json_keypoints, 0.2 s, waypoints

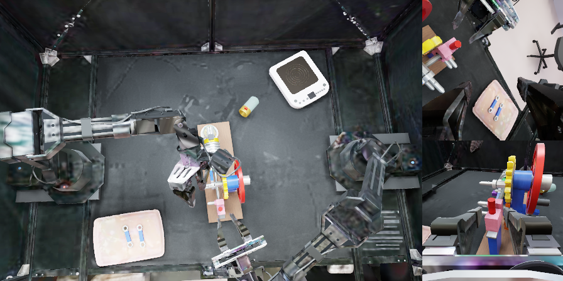R -168 -16 148, 91 36 -21, 35 -93 -5, 29. L -102 58 241, -74 -16 -65, -65 42 63, 53. Camera -158 24 1053, 23 -1 -97, -4 -100 0
{"right": {"points": [-277.2, -58.5, 173.7, -176.5, 7.0, 149.6, -159.3, -38.7, 147.1]}, "left": {"points": [-13.4, 77.5, 319.5, -125.9, 73.9, 264.1, -78.2, 42.7, 217.8]}}

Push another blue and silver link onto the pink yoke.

{"right": {"points": [-287.5, -60.6, 177.7, -187.1, 5.0, 152.6, -169.7, -41.4, 150.3]}, "left": {"points": [-13.4, 77.6, 319.5, -126.4, 74.2, 264.6, -77.7, 42.4, 217.4]}}
